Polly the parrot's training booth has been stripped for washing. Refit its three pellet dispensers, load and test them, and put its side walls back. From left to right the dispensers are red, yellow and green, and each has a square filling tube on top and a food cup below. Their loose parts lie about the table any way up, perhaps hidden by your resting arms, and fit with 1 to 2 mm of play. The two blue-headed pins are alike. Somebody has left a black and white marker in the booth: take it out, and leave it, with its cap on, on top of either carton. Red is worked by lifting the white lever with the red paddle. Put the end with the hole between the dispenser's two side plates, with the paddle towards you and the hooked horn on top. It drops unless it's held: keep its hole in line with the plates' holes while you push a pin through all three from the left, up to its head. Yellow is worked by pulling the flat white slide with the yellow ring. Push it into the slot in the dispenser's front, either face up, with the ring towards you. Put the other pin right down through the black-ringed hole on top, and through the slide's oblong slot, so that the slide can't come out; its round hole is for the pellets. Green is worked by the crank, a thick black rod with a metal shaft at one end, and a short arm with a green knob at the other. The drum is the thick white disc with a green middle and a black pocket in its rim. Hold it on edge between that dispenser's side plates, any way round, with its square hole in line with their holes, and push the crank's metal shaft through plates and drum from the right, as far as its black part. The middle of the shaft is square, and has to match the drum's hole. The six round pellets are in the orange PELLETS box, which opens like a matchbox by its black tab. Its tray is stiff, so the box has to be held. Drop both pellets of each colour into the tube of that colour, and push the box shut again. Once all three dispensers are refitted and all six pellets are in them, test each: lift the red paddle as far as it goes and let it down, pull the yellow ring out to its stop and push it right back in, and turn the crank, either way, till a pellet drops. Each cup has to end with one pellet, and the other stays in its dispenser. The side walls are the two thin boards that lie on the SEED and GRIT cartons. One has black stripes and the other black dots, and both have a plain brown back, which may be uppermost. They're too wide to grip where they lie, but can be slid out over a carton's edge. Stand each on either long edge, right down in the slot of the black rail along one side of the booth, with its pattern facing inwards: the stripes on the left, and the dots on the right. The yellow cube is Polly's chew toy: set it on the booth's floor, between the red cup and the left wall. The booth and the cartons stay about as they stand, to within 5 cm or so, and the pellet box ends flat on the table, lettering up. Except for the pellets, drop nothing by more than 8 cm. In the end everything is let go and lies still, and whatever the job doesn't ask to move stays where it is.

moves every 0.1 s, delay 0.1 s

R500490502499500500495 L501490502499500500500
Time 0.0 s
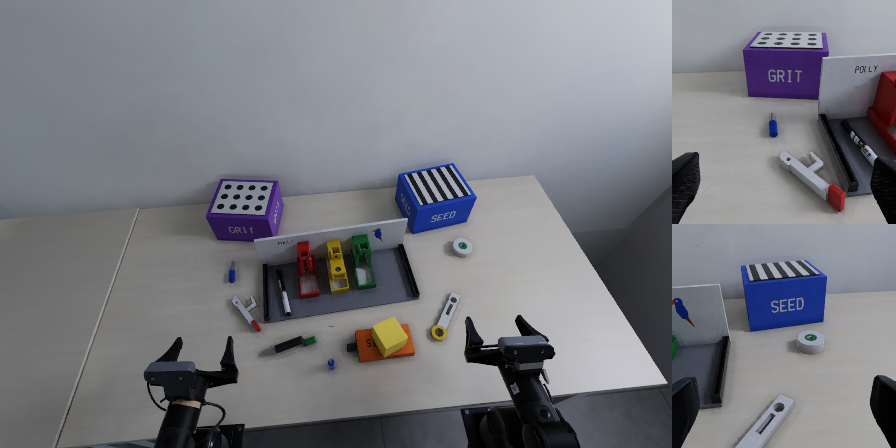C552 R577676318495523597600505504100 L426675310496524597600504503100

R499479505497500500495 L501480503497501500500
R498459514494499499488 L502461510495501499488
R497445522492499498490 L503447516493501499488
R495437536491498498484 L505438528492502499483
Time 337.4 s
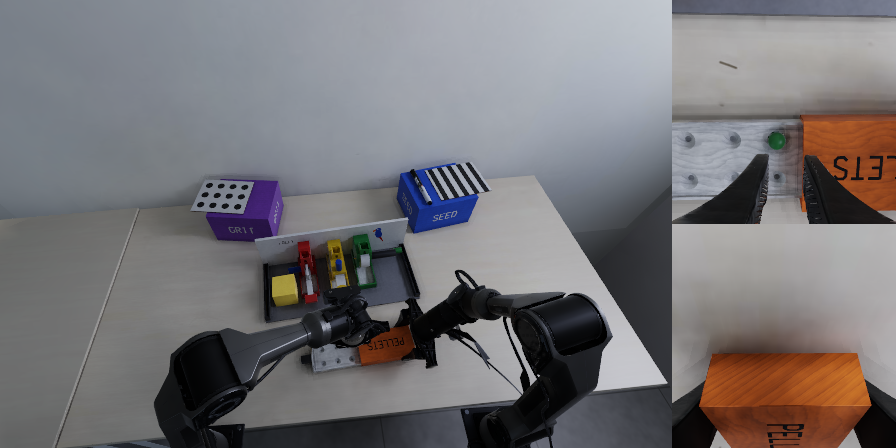C552 R533718319449586494513501401072 L503705321500598518599497514022

R500499504500505500490 L496508496500500503500
R500499504500505499490 L496508497500500503500
R500500504500504499490 L496508497500500503500
R500500504500505499490 L496508497
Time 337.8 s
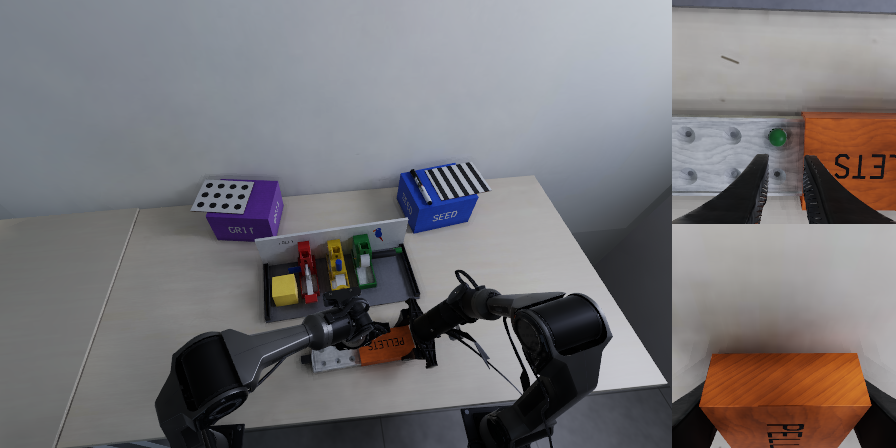C552 R533718319449586494513501401072 L503705320500598518599498515022

R501499505500505500490 L496508497
R501499505500505500490 L496508497
R500499504500505500490 L496508497
R500499504500505499490 L496508497
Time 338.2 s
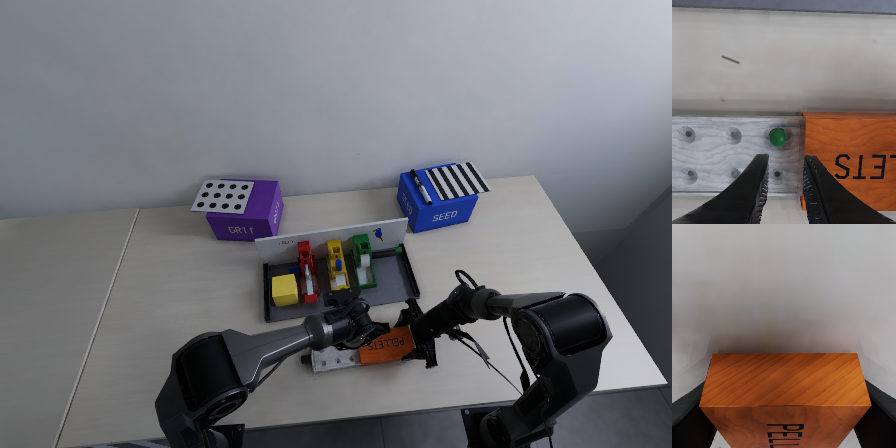C552 R533718319449586494513501401072 L503705320499598518599498515022

R500500504500504499490 L497506498
R500500504500505499490 L499503499
R501499505500505500490
R501499505500505500490
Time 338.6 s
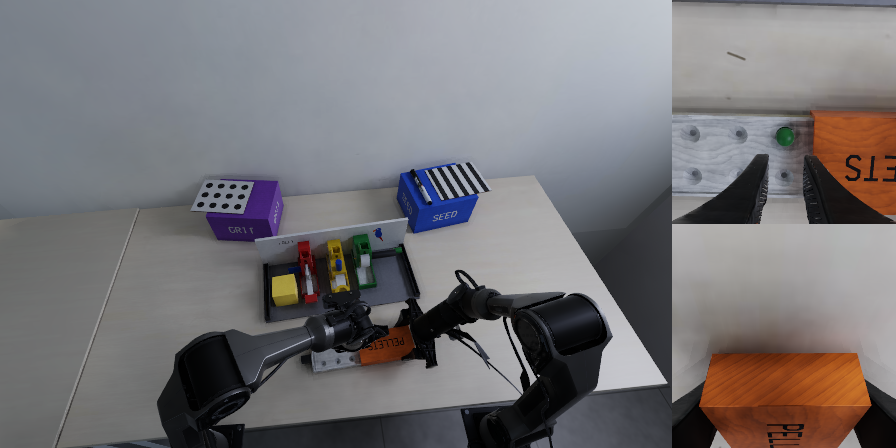C552 R533718319449586494513501401072 L502706320497598518599500515022

R500499504500505500490
R500499504500505500490 L500506501
R500500504500504499490 L499511502
R500500504500504499490 L499514503
R500499504500505499490 L500515504
R501499505500505500490 L501514505
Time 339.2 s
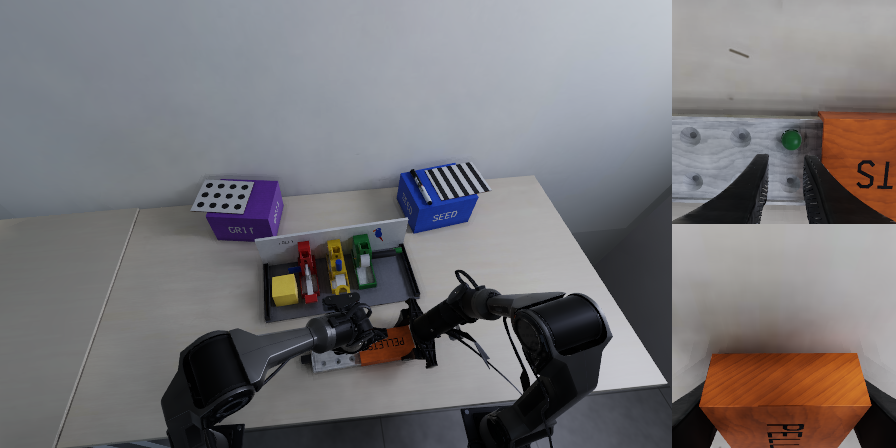C552 R533718319449586494513501401072 L501710319496598517599502515022

R501499505500505500490 L501512505
R500499504500505500490 L501510504
R500499504500505499490 L501508504
R500499504500505499490 L500508505
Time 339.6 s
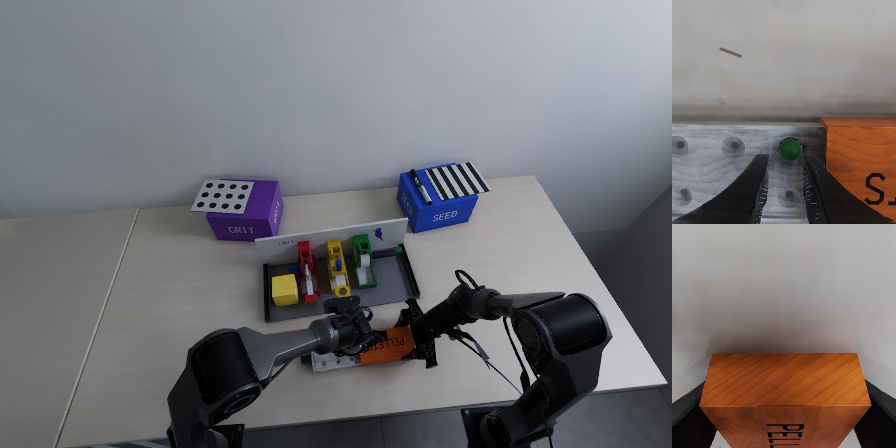C552 R533718319449586494513501401072 L501714320496598517599502514022

R500500504499505499490 L500508505
R501499505500505500490 L500508505
R501499505500505500490 L500505504
R500500504500505499490 L500502504
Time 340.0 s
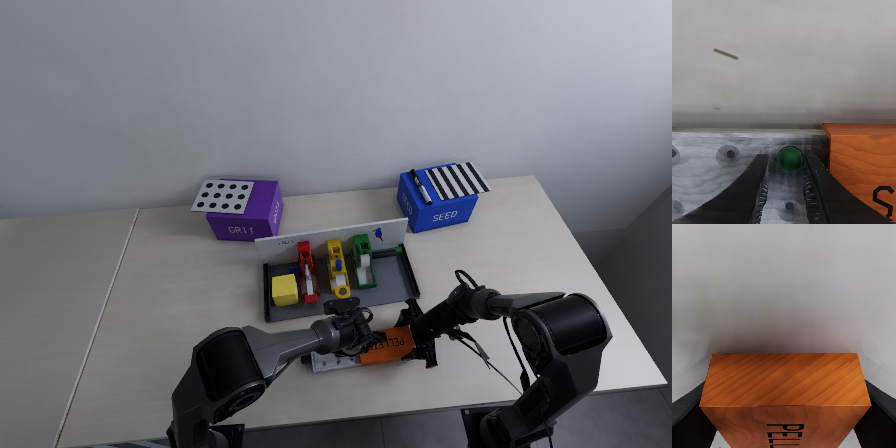C552 R533718319449586494513501401072 L501717320496598517599502514022

R500499504500505499490 L500500504
R500499504500505500490 L500500503
R501499505500505500490 L501500503
R501499505500505499490 L501500503
R500500504500504499490 L500500503
R500499504500505500490 L501500503
R500499504500505500490 L501500503
R500499504500505500490 L501500503
R500500504500504499490 L501500503
R500500504500504499490 L501500503
R500499504500505499490 L500499503
R501499505500505500490 L500499502
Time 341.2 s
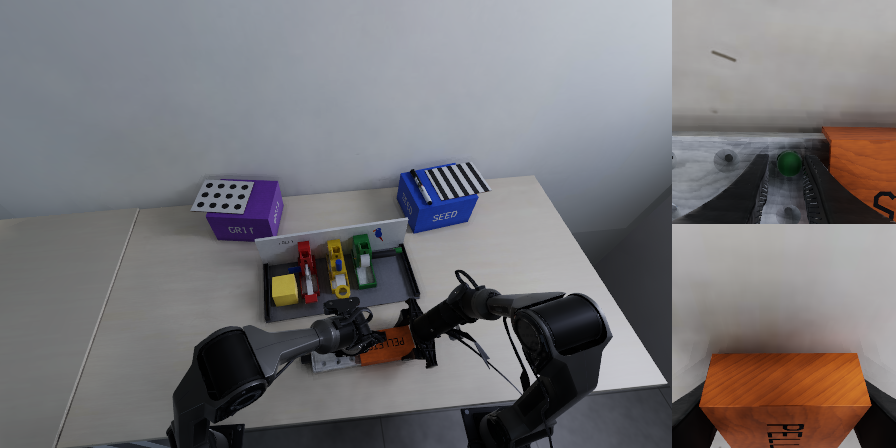C552 R533718319449586494513501401072 L501717321496598517599501514022

R501500505500505500490
R500499504500505499490
R500499504500504499490
R500500504499505499490 L500501501
R501499505500505500490 L500503501
R501499505500505500490 L500504501
R500499504500505500490 L500505501
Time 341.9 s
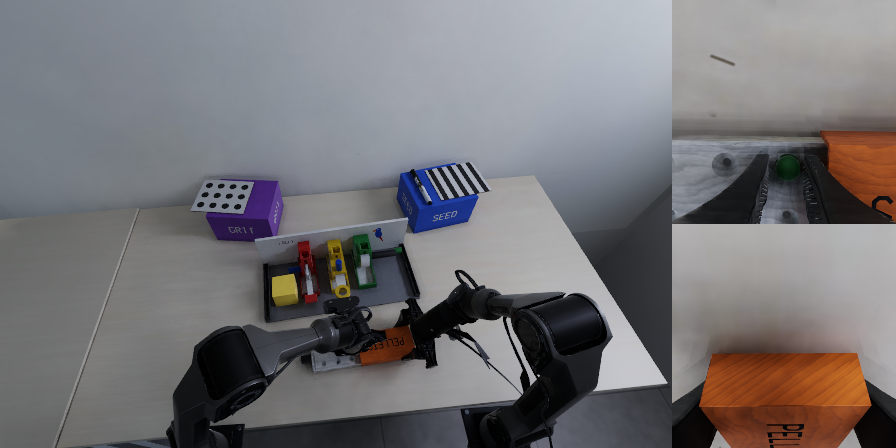C552 R533718319449586494513501401072 L501717321497598518599500515022

R500499504500505500490 L499504501
R500500504500504499490 L499503501
R500500504500504499490 L499503501500500500495
R500499504500505499490 L499503500499500500495
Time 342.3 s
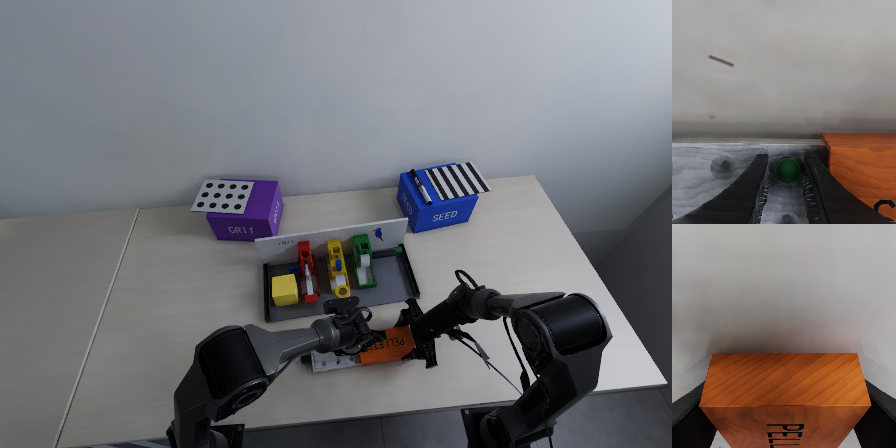C552 R533718319449586494513501401072 L502718321497598518599500514020

R501499505500505500490 L499503500499500501492
R501499505500505500490 L498503500499500501492
R500499504500505500490 L498503500499500501494
R500500504500505499490 L499503500499501501495
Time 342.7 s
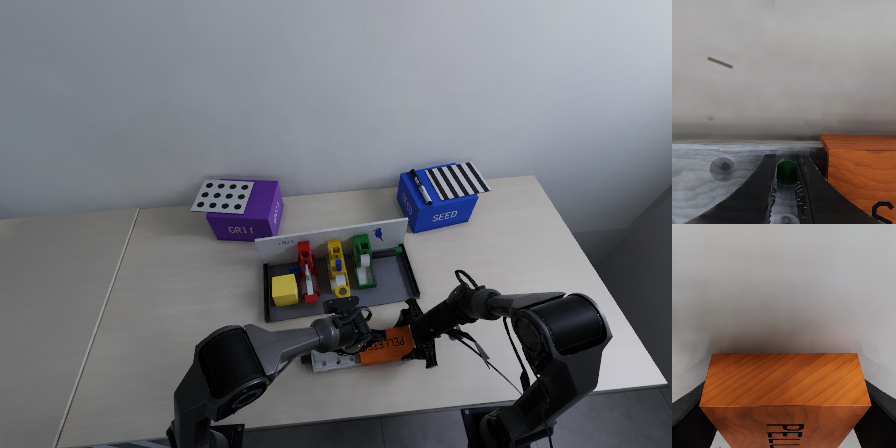C552 R533718319449586494513501401072 L501717321497598518599500515013

R500499504500504499490 L499503500499500501495
R501499504500505499490 L499503500499500500495
R501499505500505500490 L499499499499500500506
R500499505500505500490 L499495499
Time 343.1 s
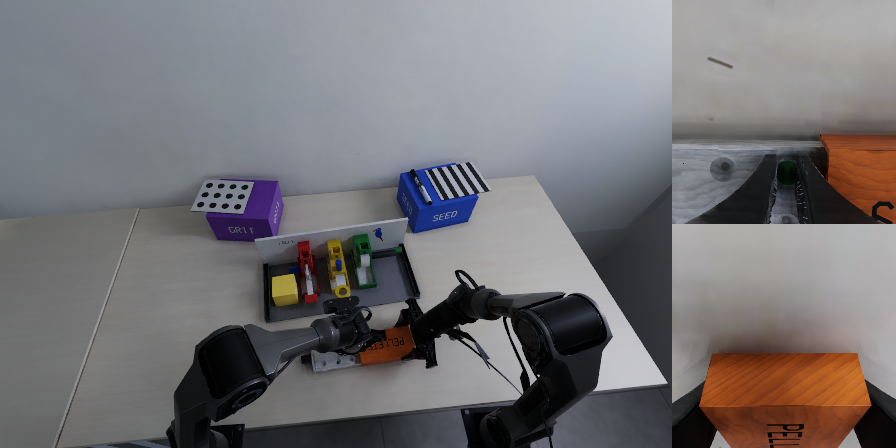C552 R533718319449586494513501401072 L501717321497598518599500515012

R500499504500505500490 L499489499
R500500504500505499490 L499483499
R500500504500504499490 L500479500
R500500504500504499490 L501478500
